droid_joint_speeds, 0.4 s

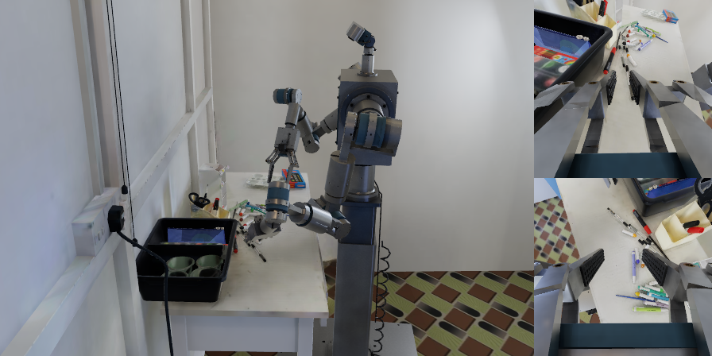R joints 139 -79 -118 -114 64 111 -9, 305 -30 179, 14 55 -82, 97 -25 -1, 64. L joints -97 -104 51 -125 -49 128 70, 343 281 93, 29 -76 -58, -91 -41 9, 23. Camera 83 1828 880, 13 -93 -34, -99 -14 0

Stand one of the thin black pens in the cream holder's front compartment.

[0.00, 0.00, 0.00, 0.00, 0.00, 0.00, 0.00, 0.29, 0.17, -0.15, 0.00, 0.04, 0.15, -0.19, 0.27, 0.76]
